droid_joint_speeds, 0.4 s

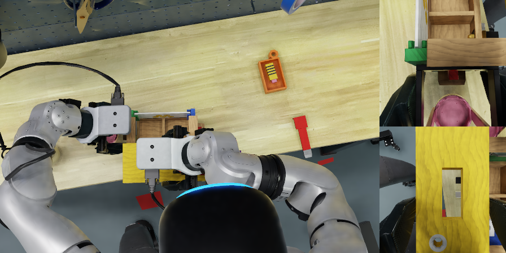R joints -51 -12 52 -19 -6 82 49, 196 65 121, 4 49 -87, 100 -9 0, 70. L joints -78 51 -117 45 -58 -33 -51, 266 135 66, -6 -60 -80, -100 9 1, 58. Camera 103 32 1029, 17 -2 -99, -11 -99 0

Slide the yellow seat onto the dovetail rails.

[-0.05, -0.02, -0.04, 0.13, 0.03, -0.11, 0.03, 0.64, 0.00, 0.00, 0.00, -0.01, 0.00, 0.01, 0.01, 0.79]
